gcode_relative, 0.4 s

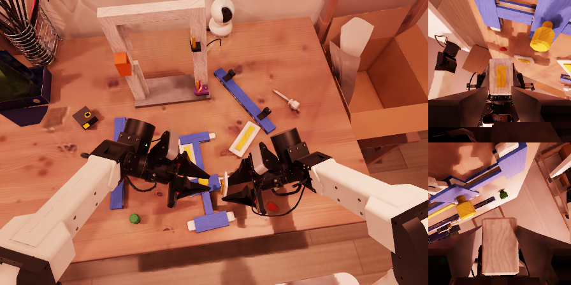R 306 -64 92, -6 92 -39, -90 12 42, 43. L 325 -12 132, -27 -86 -42, 91 -9 -39, 34. Camera 152 -4 752, 40 -7 -91, -16 -99 0

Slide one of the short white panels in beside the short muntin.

T1 G91 G1 X0.2 Y-0.4 Z0.0 A0.0 B-0.2 C0.0 S0.0
T2 G91 G1 X0.0 Y0.0 Z0.0 A0.0 B0.0 C0.0 S32.6
